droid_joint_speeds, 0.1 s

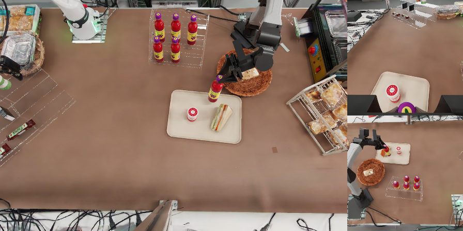R joints 40 112 107 -43 54 47, 441 216 262, 82 -36 -44, -44 -90 -8, 25. Camera 844 473 1049, -18 -28 -94, -83 56 -1

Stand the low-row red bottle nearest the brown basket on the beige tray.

[0.00, 0.00, -0.43, 0.54, -0.02, -0.02, 1.00]
